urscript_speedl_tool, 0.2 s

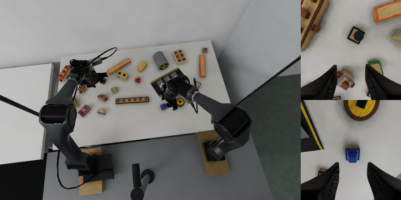R 67 837 316, -20 98 -7, 38 1 -92, 49. L -304 823 426, 3 99 13, 93 -7 35, 49. Camera 908, -2 93 37, 100 2 0

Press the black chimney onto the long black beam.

speedl(in_tool([0.000, 0.000, 0.000, 0.00, 0.00, 0.00]), a=5) # right
rq_move(121) # right
speedl(in_tool([0.030, 0.005, 0.016, -0.02, 0.08, 0.42]), a=5) # left
rq_move(122) # left
